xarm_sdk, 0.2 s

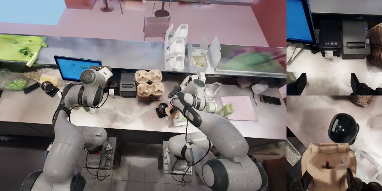R 261 -252 217, -8 21 -97, 69 -69 -21, 67. L 348 240 383, 45 3 -89, 4 -100 -1, 81. Camera -180 -33 1250, 47 2 -88, 6 -100 2
right.set_servo_cartesian([260.7, -252.0, 217.2, -167.8, -5.2, 43.6])
right.set_gripper_position(636)
left.set_servo_cartesian([348.4, 240.4, 382.6, -179.2, -26.6, 2.1])
left.set_gripper_position(776)

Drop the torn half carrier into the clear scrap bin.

right.set_servo_cartesian([276.1, -307.3, 209.0, -165.4, -10.5, 61.8])
right.set_gripper_position(630)
left.set_servo_cartesian([347.2, 165.7, 371.6, -180.8, -24.1, 5.2])
left.set_gripper_position(784)
